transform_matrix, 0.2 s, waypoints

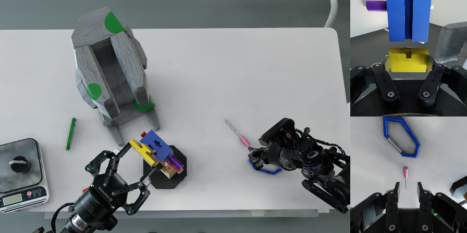R 372 -211 91, 33 31 -89, -64 77 4, 37. L 280 93 387, 71 -66 25, 69 73 -2, 66. Camera 141 18 1183, 28 1 -96, 2 -100 0
right matrix: -0.693 -0.643 0.326 0.372 -0.561 0.765 0.315 -0.211 -0.452 0.035 -0.892 0.091; gripper: 0.037
left matrix: 0.166 0.685 0.709 0.280 -0.185 0.728 -0.660 0.093 -0.969 -0.021 0.248 0.387; gripper: 0.066

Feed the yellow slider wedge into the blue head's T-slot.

right matrix: -0.683 -0.656 0.321 0.382 -0.592 0.755 0.282 -0.209 -0.427 0.003 -0.904 0.065; gripper: 0.036
left matrix: 0.166 0.687 0.708 0.280 -0.185 0.727 -0.662 0.093 -0.969 -0.021 0.248 0.387; gripper: 0.025
